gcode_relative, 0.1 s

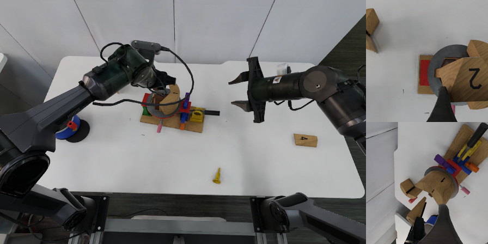R 300 -158 326, 45 48 -76, -79 -18 -58, 50. L 378 95 274, 50 -4 -87, -12 -99 -3, 55. Camera -12 3 765, 44 -2 -90, 0 -100 2

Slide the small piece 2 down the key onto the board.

T1 G91 G1 X0.0 Y0.0 Z0.0 A0.0 B0.0 C0.0 S50.5
T2 G91 G1 X0.7 Y-1.0 Z-2.9 A0.0 B0.0 C0.0 S13.8
